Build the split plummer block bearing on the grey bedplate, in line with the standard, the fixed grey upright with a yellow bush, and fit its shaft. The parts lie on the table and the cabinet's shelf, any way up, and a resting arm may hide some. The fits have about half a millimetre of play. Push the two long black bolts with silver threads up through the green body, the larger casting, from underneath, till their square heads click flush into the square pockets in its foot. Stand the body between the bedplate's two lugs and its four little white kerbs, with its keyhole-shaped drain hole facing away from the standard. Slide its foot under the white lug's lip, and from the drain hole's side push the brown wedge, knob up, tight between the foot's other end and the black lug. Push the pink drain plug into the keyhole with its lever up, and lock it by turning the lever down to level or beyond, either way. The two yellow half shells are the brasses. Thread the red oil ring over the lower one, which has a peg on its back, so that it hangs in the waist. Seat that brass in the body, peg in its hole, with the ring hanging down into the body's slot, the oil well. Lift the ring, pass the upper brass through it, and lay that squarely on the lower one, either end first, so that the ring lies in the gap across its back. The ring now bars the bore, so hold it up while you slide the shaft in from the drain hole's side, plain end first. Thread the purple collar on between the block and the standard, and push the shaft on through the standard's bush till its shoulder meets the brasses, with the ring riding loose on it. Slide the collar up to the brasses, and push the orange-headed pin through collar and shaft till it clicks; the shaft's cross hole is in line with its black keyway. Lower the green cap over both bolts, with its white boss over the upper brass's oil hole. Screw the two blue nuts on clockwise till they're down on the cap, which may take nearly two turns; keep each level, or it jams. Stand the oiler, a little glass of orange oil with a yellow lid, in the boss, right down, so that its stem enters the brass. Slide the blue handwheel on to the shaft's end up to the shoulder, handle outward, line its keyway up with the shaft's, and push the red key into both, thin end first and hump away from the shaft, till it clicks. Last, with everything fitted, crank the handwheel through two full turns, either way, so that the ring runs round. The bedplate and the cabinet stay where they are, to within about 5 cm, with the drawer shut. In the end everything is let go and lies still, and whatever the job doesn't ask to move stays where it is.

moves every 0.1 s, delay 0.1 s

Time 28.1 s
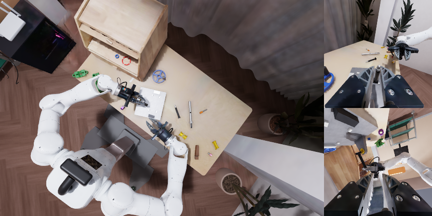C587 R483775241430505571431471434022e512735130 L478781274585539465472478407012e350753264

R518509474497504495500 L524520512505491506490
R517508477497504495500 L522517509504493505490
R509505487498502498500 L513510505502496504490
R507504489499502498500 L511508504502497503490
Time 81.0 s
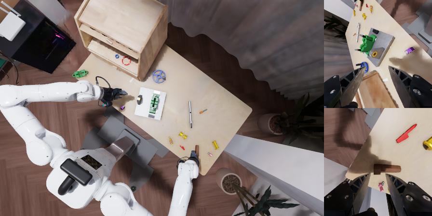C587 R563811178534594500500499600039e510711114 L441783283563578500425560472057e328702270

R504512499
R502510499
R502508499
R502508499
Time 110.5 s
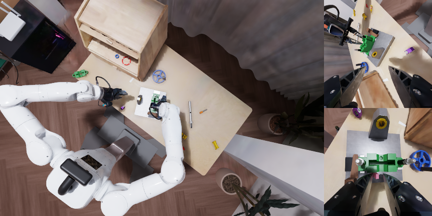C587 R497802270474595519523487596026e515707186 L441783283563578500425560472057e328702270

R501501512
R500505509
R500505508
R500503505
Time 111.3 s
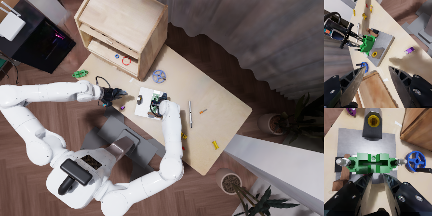C587 R498804275475595520523486596026e514709189 L441783283563578500425560472057e328702270

R499503503
R499501501
hold
R498501500
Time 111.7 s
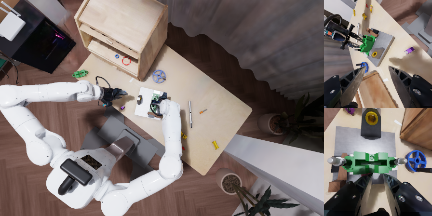C587 R498805276475595520523486596026e513709189 L441783283563578500425560472057e328702270

R498501500
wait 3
R502489498500500500511
R505478496500500500511
R518478489501505500505
R526484482501510501500
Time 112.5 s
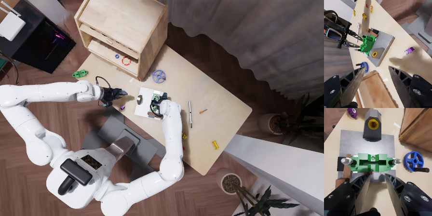C587 R502798272475594522527485595036e515707185 L441783283563578500425560472057e328702270

R519492485500507501500
R518498485501508500500
R524501480501511501500
R530502476501513501500
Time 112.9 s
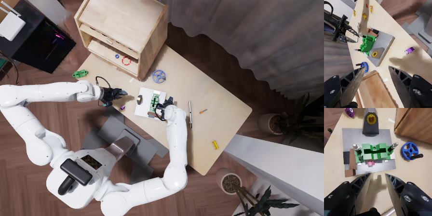C587 R511798265477594527541484590036e519706175 L441783283563578500425560472057e328702270

R528501478501513501500
R527501477501512501500
R527502478501512501500
R527502477501513501500
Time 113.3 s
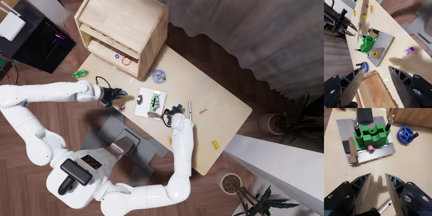C587 R522798257481593532557484581036e522706163 L441783283563578500425560472057e328702270

R528502476502514501500
R525502478501512501500
R525503478501512501500
R526503477501514501500
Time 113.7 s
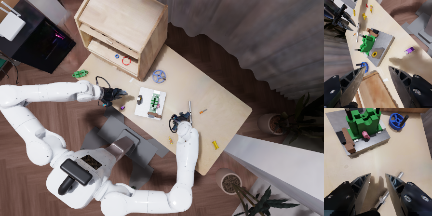C587 R531798249485592537569482570036e522707155 L441783283563578500425560472057e328702270

R523503479501513501500
R522502480501512502500
R525502477501515502500
R523502482501512501500
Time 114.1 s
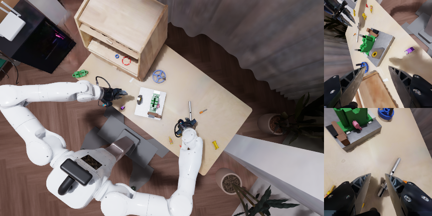C587 R542800240492591541583483553036e522708145 L441783283563578500425560472057e328702270

R520502482501512501500
R526502479502516501500
R519503482501511501500
R518503483501512501500
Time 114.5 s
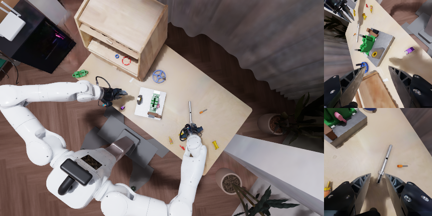C587 R550800233498590544591484537036e521709139 L441783283563578500425560472057e328702270

R525502479502517501500
R528503474501519502500
R527503476502519502500
R527503477502518501500
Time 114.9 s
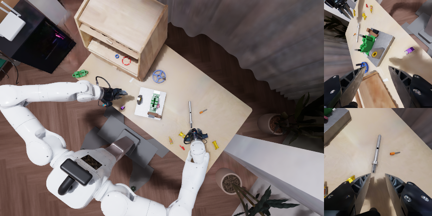C587 R560801225507588546598485514036e519710134 L441783283563578500425560472057e328702270

R525504475501518502500
R524503477502519502500
R524503478502519501500
R522503478501519501500
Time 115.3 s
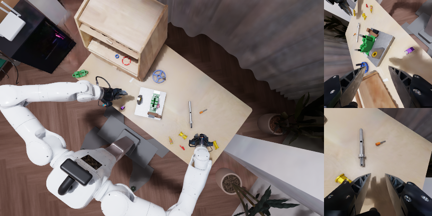C587 R571803216519587545598488483036e518710129 L441783283563578500425560472057e328702270

R522503479501518502500
R520503480502518502500
R520503480502519501500
R517503481501519501500
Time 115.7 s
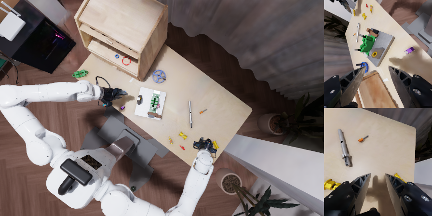C587 R578803209527586542591491460036e517711128 L441783283563578500425560472057e328702270

R516503483501518502500
R514503485502518502500
R514503485502519501500
R511503486502518501500
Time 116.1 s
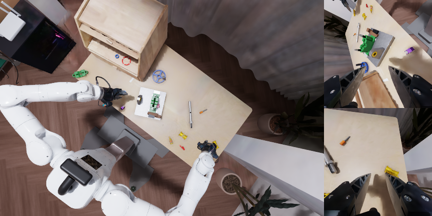C587 R584805203536586536576495436036e517711127 L441783283563578500425560472057e328702270

R510503487501517502500
R506501492501510501500
R506501495501509500500
R506502493501512501500
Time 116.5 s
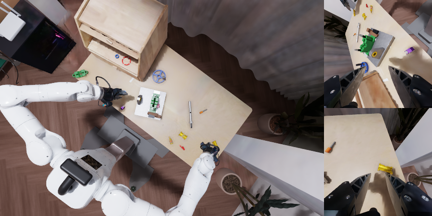C587 R587806199541586529561497420036e517712128 L441783283563578500425560472057e328702270

R505502494501511501500
R503500497501506501500
R503501496500505501500
R505501494501508501500
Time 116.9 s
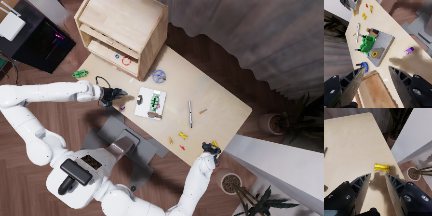C587 R588806197543587525551500414036e517712129 L441783283563578500425560472057e328702270

R506501495501510500500
R505501495500509500500
R502501498500504500500
R501500499
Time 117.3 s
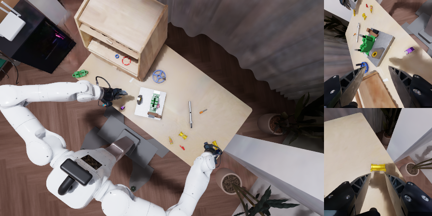C587 R590806196545587522543500410036e518712129 L441783283563578500425560472057e328702270

hold
hold
hold
R503506501500500500533
R506512502500500501533
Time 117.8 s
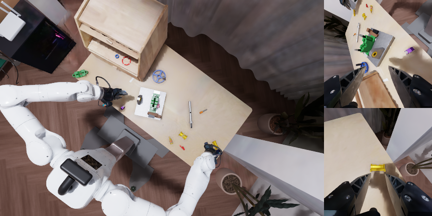C587 R590807196546586522543500410050e518713130 L441783283563578500425560472057e328702270

R507515501500500501519
R508514500
R505509500
R504508500
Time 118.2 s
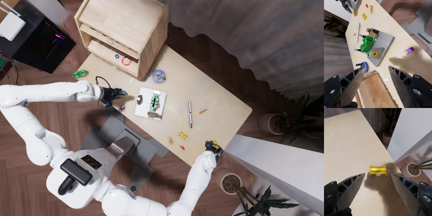C587 R593812197545587522543501410069e519714135 L441783283563578500425560472057e328702270

R504508500
R503509500
R503506500
R503505500
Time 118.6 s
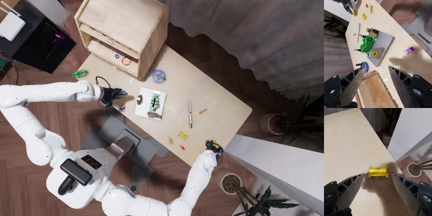C587 R594815198545587522543501410069e520715137 L441783283563578500425560472057e328702270

R503506500
R503507500
R503507500
R502504500
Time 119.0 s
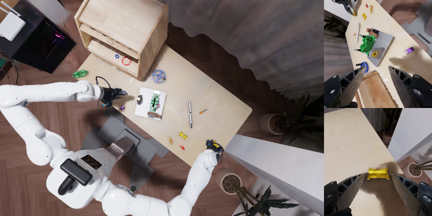C587 R595817198545587522543501410069e520716139 L441783283563578500425560472057e328702270

hold
hold
hold
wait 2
R500500500500500500460
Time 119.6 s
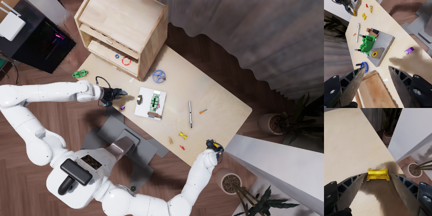C587 R596817198545587522543501410069e520717140 L441783283563578500425560472057e328702270

R500500500500500500460
R500500500500500500460
R500500500500500500460
R500500500500500500460
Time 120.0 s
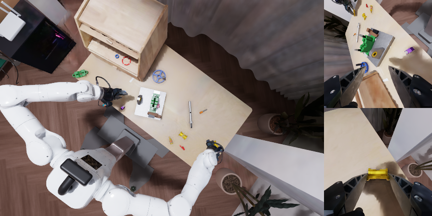C587 R596817198545587522543501410054e520716139 L441783283563578500425560472057e328702270

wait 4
R500489500
R499478500
R489477507502498497490
R476484515504495496490
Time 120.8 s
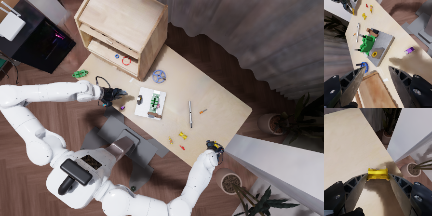C587 R594812199546586522543500410054e520715136 L441783283563578500425560472057e328702270

R475492514504495497490
R476494513504496496490
R471496514504495496490
R466498517504494496490
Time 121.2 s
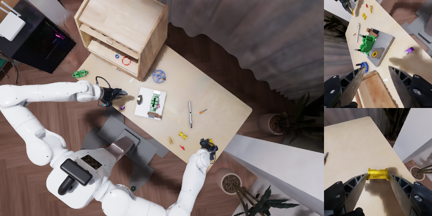C587 R583809205549582531550503413054e518713130 L441783283563578500425560472057e328702270

R467498515504494496490
R466498515504494496490
R467498514504494496490
R466499515505494496490
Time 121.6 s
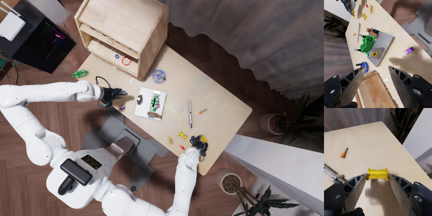C587 R568808213551575541558505419054e516713126 L441783283563578500425560472057e328702270

R467499514505494496490
R467500514504494496490
R467500514504495496490
R465500516504494496490
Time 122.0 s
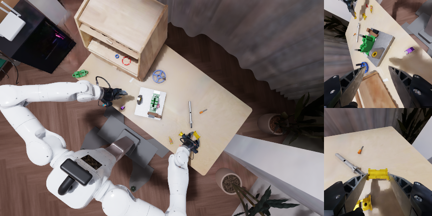C587 R555808219553569550564506424054e516714126 L441783283563578500425560472057e328702270

R465500517504494496490
R466502516504494496490
R466504516504494496490
R466504515504494496490
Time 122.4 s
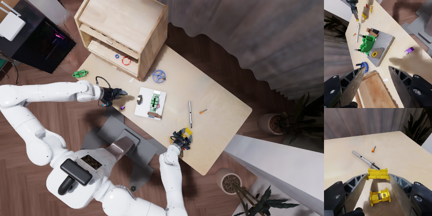C587 R542808226553561559571506430054e518716130 L441783283563578500425560472057e328702270

R466506515504494496490
R467509514504494496490
R469510513503494497490
R480507508501497498490
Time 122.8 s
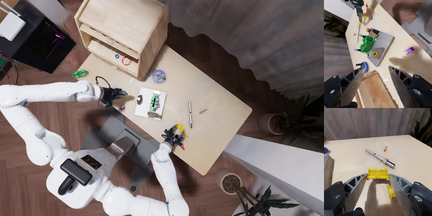C587 R529811231551556565576506435054e519720137 L441783283563578500425560472057e328702270

R485506507502498498490
R485505508503497498490
R485506506501497498490
R489504505501498498490
